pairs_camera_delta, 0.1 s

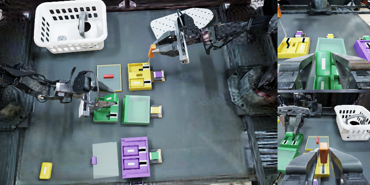R 55 -152 762, -95 17 27, -7 -94 34, 16. L -95 18 779, 91 12 40, 3 93 -35, 33. Camera 831, 0 -34 -94

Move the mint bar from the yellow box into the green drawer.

R: grip=-16 | L: position x=-27 y=+45 z=+0 rotation rx=-0.4 ry=-1.9 rz=+3.7 grip=-33
